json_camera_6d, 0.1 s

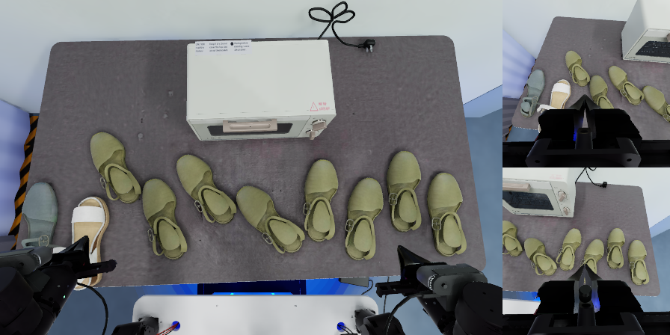R 294 165 492, -5 -44 89, 100 -7 3, 0. L -326 147 492, -11 -44 89, 99 -14 5, 0. Camera 761, 1 -18 -98
{"right": {"position": [0.294, 0.165, 0.492], "rotation": [-0.051, -0.894, -0.446, 0.997, -0.069, 0.026], "gripper": 0.000}, "left": {"position": [-0.326, 0.147, 0.492], "rotation": [-0.104, -0.888, -0.447, 0.989, -0.141, 0.051], "gripper": 0.000}}

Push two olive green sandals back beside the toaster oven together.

{"right": {"position": [0.281, 0.152, 0.509], "rotation": [-0.045, -0.882, -0.469, 0.997, -0.068, 0.031], "gripper": 0.000}, "left": {"position": [-0.337, 0.120, 0.508], "rotation": [-0.143, -0.861, -0.487, 0.978, -0.198, 0.062], "gripper": 0.000}}
